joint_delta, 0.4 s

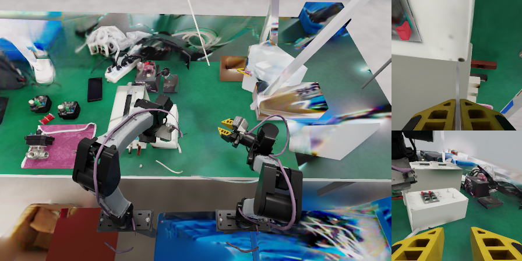R joints -14 82 25 49 -72 -19, 321 -147 191, 53 85 -5, 84 -51 20, 24. L joints -24 98 77 -67 -25 65, 314 171 127, 19 38 -90, -98 1 -20, 3. Camera -110 -26 895, 51 -2 -86, 0 -100 2

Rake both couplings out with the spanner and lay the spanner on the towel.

R500500500500500500499 L541630661489491535497
